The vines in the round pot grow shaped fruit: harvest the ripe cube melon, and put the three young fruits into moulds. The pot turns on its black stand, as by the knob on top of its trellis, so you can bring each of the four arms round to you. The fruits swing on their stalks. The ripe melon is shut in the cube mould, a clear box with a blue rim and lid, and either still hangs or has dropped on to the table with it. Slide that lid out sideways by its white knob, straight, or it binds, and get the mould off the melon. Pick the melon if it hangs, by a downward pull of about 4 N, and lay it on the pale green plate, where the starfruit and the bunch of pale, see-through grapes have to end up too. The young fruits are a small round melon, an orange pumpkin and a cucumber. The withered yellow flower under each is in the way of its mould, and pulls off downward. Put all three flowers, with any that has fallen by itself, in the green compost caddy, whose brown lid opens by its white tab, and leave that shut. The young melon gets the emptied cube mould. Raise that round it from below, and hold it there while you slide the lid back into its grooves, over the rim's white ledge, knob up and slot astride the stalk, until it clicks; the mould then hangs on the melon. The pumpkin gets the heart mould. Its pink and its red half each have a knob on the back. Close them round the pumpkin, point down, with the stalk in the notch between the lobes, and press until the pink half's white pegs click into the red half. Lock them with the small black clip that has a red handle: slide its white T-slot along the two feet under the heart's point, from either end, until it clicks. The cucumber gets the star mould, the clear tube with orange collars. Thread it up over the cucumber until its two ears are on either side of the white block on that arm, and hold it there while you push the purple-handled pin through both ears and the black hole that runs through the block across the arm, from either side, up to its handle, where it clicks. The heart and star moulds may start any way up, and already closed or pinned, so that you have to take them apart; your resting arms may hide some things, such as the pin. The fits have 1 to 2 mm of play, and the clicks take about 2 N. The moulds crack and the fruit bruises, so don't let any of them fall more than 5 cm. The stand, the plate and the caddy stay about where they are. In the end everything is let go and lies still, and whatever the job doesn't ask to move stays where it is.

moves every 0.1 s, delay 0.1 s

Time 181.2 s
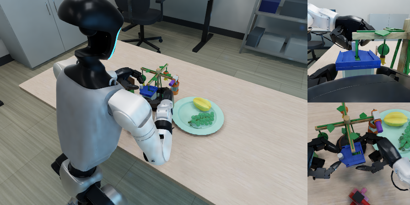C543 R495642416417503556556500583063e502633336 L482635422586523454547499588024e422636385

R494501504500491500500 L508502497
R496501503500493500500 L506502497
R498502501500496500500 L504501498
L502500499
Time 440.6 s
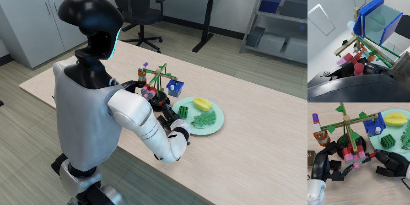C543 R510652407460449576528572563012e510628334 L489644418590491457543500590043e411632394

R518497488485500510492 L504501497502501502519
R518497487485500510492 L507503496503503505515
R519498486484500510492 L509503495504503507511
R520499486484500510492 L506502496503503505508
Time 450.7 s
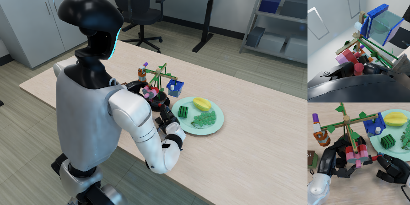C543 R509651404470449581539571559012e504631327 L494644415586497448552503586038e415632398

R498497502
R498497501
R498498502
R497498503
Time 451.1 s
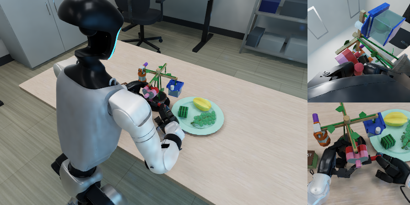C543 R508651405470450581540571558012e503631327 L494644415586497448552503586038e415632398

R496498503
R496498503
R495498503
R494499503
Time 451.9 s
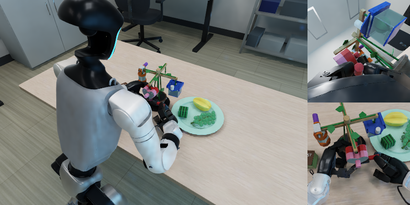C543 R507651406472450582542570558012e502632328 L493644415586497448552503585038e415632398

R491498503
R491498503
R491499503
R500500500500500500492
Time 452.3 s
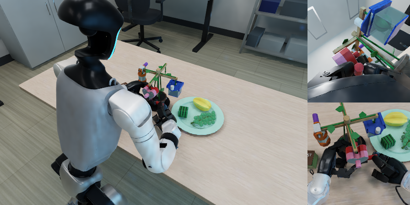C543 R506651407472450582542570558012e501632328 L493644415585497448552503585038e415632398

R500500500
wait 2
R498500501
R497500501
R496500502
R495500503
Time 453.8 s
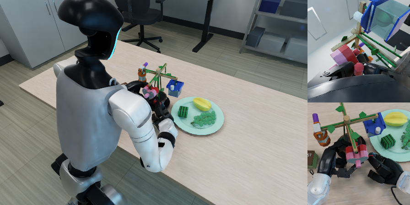C543 R503651409473450582541571557012e500633330 L493644415586497448552503586038e415632398

R494499504
R494499503
R496498503
R496499502
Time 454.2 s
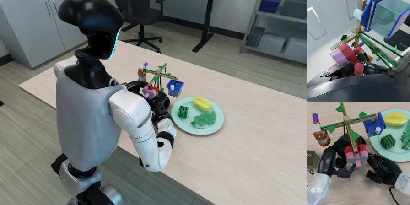C543 R502651410473450582542571557012e499633330 L493644415586497449551503586038e415632398

R497499502
R497499502
R497499502
R497499502
R497499502
R497499501
R497499501
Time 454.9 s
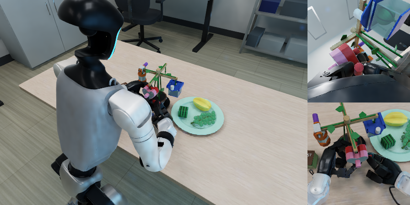C543 R502651410473450582542571557012e499633330 L493644416586497449551503586038e415632398

R498499501
R498499500
R498499500
R498499500
R498499500
R498499500
R498499500
R500500500
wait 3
R501500500
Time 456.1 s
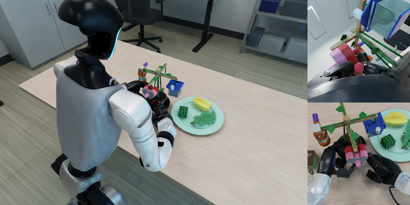C543 R502651410472450582542571557012e499633330 L493644416586497449551503586038e415632398

R502500499
R501500499500500500528
R501499500500501500528
R501499500500501500521
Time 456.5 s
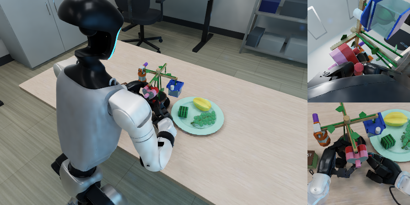C543 R502651410471450582541571558016e499633330 L494644415585497448552504585038e415632398

R504499500500502499514 L499501504
R504499499500502499510 L499501504
R504499499500502499508 L499500503
R504499499500502500506 L499500503
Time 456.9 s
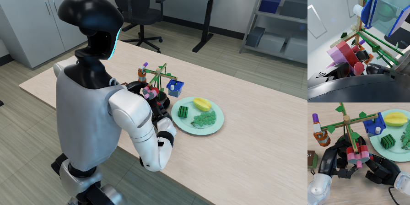C543 R501651410471450582541571558028e499633330 L494644414585496447553504585038e415632398

R504501499500502500505 L499500503
R504501499500502500505 L499501503
R504500499500502500505 L499501503
R504500499500502500505 L499501502
R504500499500502500505 L499501502
R504500499500502500505 L499501502
R504500499 L499501502
R504500499 L499501502
R503500499 L499501502
R502500499 L499501502
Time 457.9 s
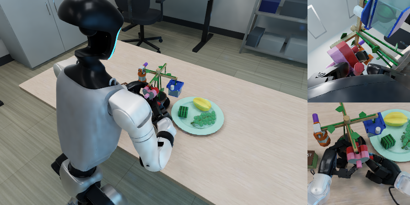C543 R501651410472450582542571557030e499633330 L494644415585496448552503585038e415632398

L499501502
hold
hold
hold
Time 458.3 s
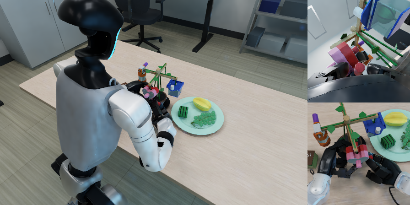C543 R502651410472450582542571557030e499633330 L494644415585497448552503585038e415632398

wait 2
R505499497
R510499494
R520496486
R526494481502500501500
R528490474506503501500
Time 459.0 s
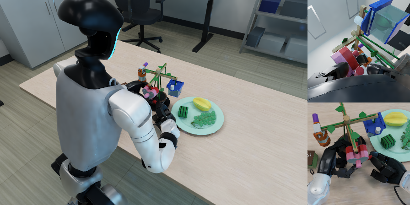C543 R507650407472451582543570557030e501632328 L494644415585497448552503585038e415632398

R526486471511506501500
R520488476511506500500
R519485476512507498500
R518486472512507497500
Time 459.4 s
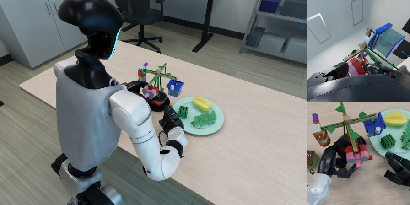C543 R514647397477442578545565561030e502629320 L494644415585497448552503585038e415632398

R517488472510507497500
R515487470509506495500
R514488467509506494500
R513489469507505494500
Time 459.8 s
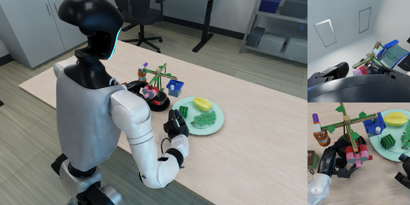C543 R519644387481435573551557564030e500627314 L494644415585497448552503585038e415632398

R511489468507505493500 L500501500501500499490
R508489467505504493500
R507490468505504492500 L501500499501500498490
R505492480503502494500 L502499499
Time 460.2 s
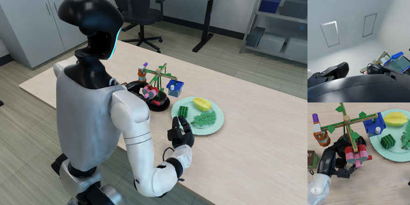C543 R522640376481430569558549565030e497624307 L493645415586497449551503586038e415632398

R504494483501502495500 L502500498501500498490
R502496483500501495500 L501500498
R502496482500501495500 L501499498
R501497485500501496500 L501499498501501498490
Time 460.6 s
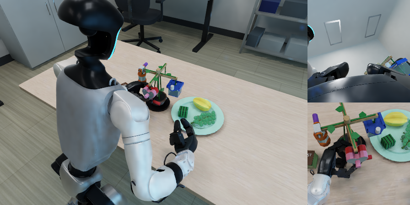C543 R523638370479429567562544565030e495621304 L493645416586496449551502586038e415632397

R501498488500501496500 L501500498
R501498489500501497500 L501500498
R502499490499501497500 L501499498
R502499489499501497500 L502499498
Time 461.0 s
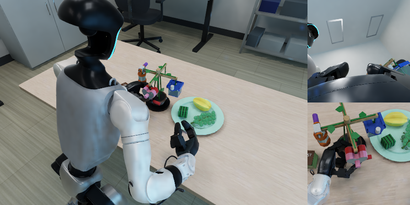C543 R523637366477429567564541565030e494620302 L493645416586495449551500586038e415632397

R501499490499501497500 L502499497
R501500493 L502500498501500498490
R501500496 L502500498502500497490
R501501497 L501500498502500497490
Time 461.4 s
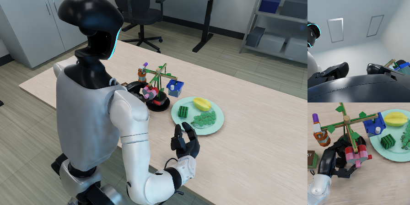C543 R523636364476429567565539565030e493619301 L494645416586495449551500586038e415632397

R501501497 L501499498
R501502497 L501499497
R501502497 L501499497
R501502497 L502499497
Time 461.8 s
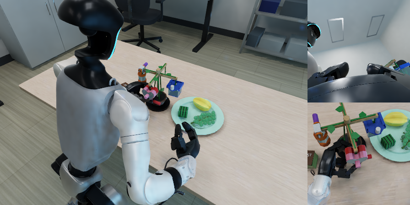C543 R523636364476429567565539565030e493619301 L493645416586494450550498587038e415633397

R501502497 L502499498
R501502497 L501499498
R501502498 L501498498
R501502499 L502498498
L502498498
L501498498
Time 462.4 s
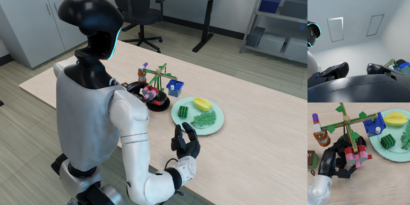C543 R523636364476430567565539565030e493619301 L493645416586494450550498587038e415633396

L501498498
L502498498
L502498498
L501498498
L501498498
L502498498
L502498498
L501498498
L501498498
L502498498
L502498498
L501498498
L501498498
L501498498
R496504510499496500500 L502498498
R493508519497493500500 L502498498
R488514530494488500494 L501498498
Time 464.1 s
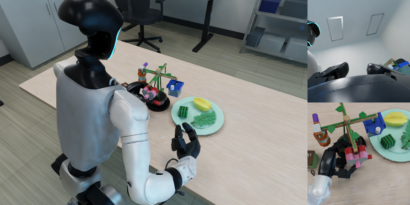C543 R523637365474431567565539566030e494619302 L493645416586494450550498587038e415633396

R485517534491487499494 L501498498
R486516528492489499500 L502498498
R485516527491488498492 L502498498
R484516530490487496493 L501498498
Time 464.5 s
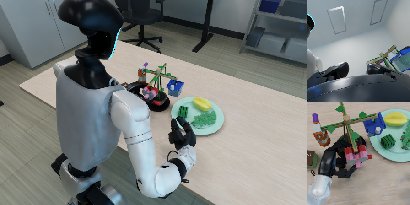C543 R519641375463436568556543571029e499623307 L493645416586494450550498587038e415633396

R487512523492490497495 L501498498
R486513521492490496491 L501498498
R486514524491489493492 L502498498
R485514529490487490489 L501498498
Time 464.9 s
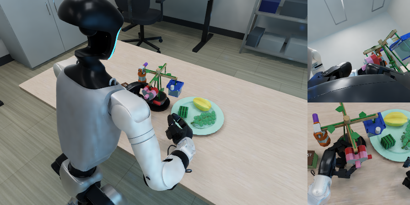C543 R515644384451445567550546574021e504624313 L493645416586494450550498587038e415633396

R485515527489487489492 L501498498
R487514524489488487492 L501498498
R489514523489489486495 L502498498
R491513520490490485492 L501498498
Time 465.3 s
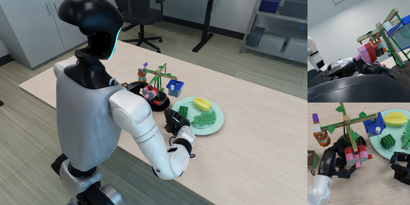C543 R511648394434460564545547576008e509625321 L493645416586494450550498587038e415633396

R493511518491491485495 L501498498
R495508512494494490500 L501498498
R498506511495495490500 L501499498
R499505511496496490500 L501499498
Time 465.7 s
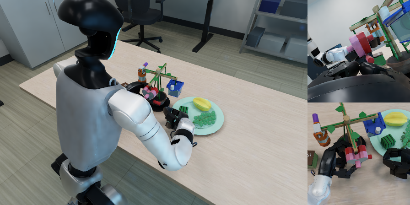C543 R510651399424476560545547576000e513625327 L494645416586494450550498586038e415633396

R499503512496495489500 L501499499
R499503508497497492500
R500502508497497493500
R502501509498497492500
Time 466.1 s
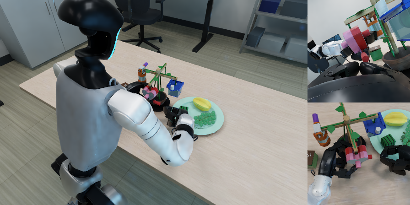C543 R510653402419487558547546575000e514624330 L494645415586494450550498586038e415633396

R502500511498497490500
R502501510498497490500
R501501507498498493500
R500499505500498496500
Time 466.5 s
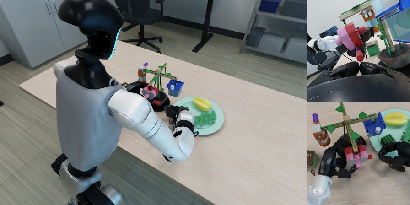C543 R510653404417497556549544576000e516623332 L494645415586494450550498586038e415633396

R499498504
R500497504
R500496505
R500496505
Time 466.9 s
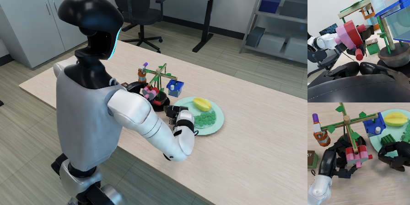C543 R510654404416498555549544576000e516623333 L494645415586494449551498586038e415633396

R500497505
R500497504
R500496504
R499496505
R499496505
R499496504
R499496504
R499496504
R499496504
R499496504
R499496504
R499496504
R499496504
R499497504
R499498503
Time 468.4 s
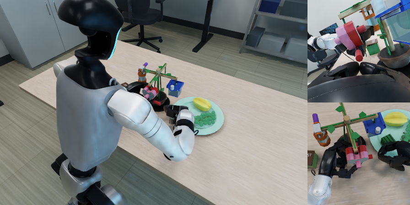C543 R510653404416498554549543576000e516623333 L494645415586494449551497586038e415633396

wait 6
R498500502
R496500503
R495500503
R494500503
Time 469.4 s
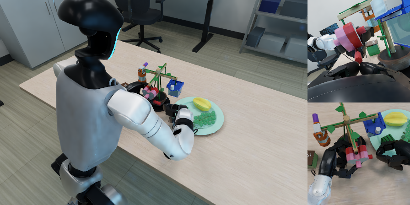C543 R509653406416498554549542576000e516623334 L494645415586494449551497586038e415633396

R493500504
R495500503
R496499503
R496499503
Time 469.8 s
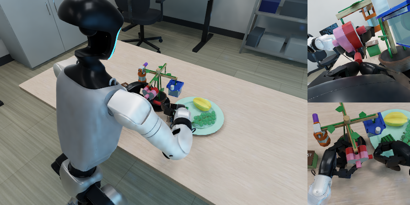C543 R508653407416498554549543576000e515624335 L494645415586494449551497586038e415633396

R495499503
R495499503
R496500502
R496499502
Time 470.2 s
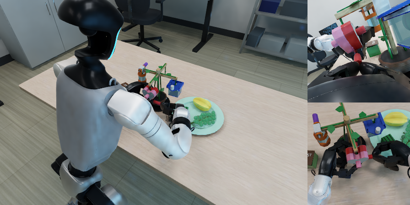C543 R507653408416499555549542576000e515624335 L494645415586494449550497586038e415633396

R495499502
R494499503
R493499503
R492499503
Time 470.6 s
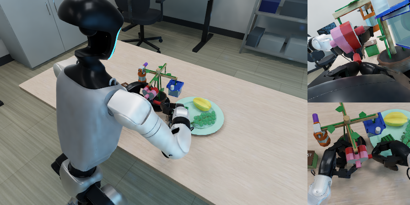C543 R507654408417500556550542575000e515624336 L494645416586494450550498587038e415633396

R492498503 L501499498
R491498503 L501499498
R492498503 L501499498
R492498502 L501499498
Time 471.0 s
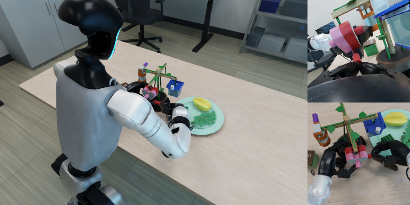C543 R507654409417501556551542575000e515625336 L494645416587495450550498587038e415633397

R493498501 L501499498
R493498501 L501498498
R493498501 L501498498
R493498501 L501498498
R493498501 L501498498
R493498501 L501498498
R493498501 L501498498
R492498502 L501498498
R492498502 L501498498
R491498502 L501498498
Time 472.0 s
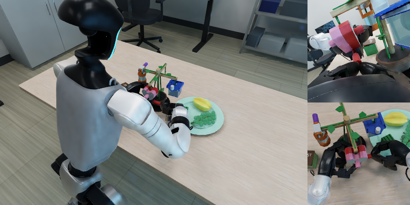C543 R507654409417502556552542575000e515625336 L493646416587495450550498587038e415633397

R492497502 L501498498
R492497502 L501498498
R492497502501498502500 L501498497
R492497502501498502500 L501498497
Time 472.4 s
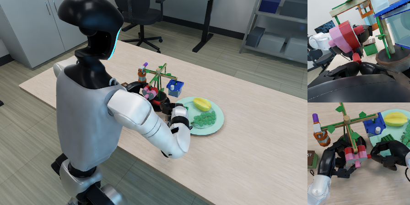C543 R506654409417503556552542574000e515625336 L493646416587496450550498587038e415633397

R493497502501498502500 L501498497
R493497501501498503500 L501498497
R493497501501498503500 L501498498
R493497501501498503500 L502498498
R498497498502498503500 L502498497
R503497495502498503500 L501498497
R510495488503499505500 L502497498
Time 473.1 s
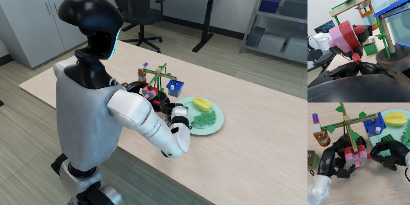C543 R506654409417502556551542575000e515625336 L493646416587495450550498587038e415633397

R519495481502501506500 L501498498
R517493480504504511500
R511491483506506515500 L499501503
R504488486509507518500 L499501503
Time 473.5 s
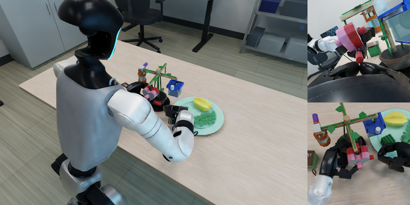C543 R509653403417492556547544576000e515624331 L494645414585493448552497585038e415633396

R505487486509508517500 L499501503
R507486484509509516500 L499501503
R508485483510510516500 L499501503
R511485481511511515500 L499501503
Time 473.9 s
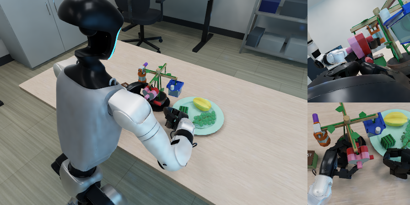C543 R510650398427470561544547576000e512625325 L494645414585493448552497585038e415633396

R513485479511512514500 L499501503
R514485475511512513500 L499501502
R515484473511513513500
R517484468511514512500
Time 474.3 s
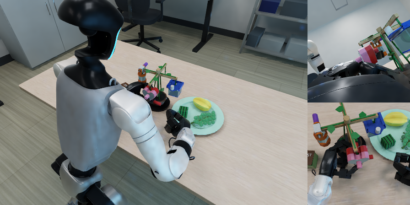C543 R513646390442452565547546575000e507625317 L494645415586494449551497586038e415633396

R519484465511515510500
R518485462510516508500
R517485464509515505500
R514487469508512504500
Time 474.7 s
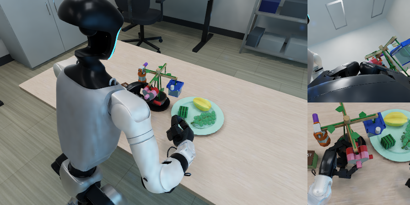C543 R518642378460438568554544572000e501623309 L494645415586494449551497586038e415633396

R512489474506510502500
R509492478504508502500
R507494480502507501500
R505495483502506501500
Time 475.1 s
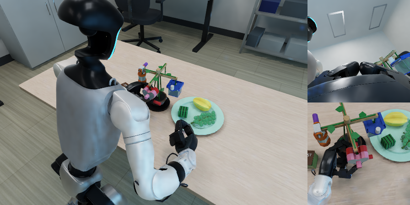C543 R521639370469433567560541569000e497621304 L494645415586494449551497586038e415633396

R504496486502505500500
R504497487501504501500
R504498488500504501500
R503498488500504501500
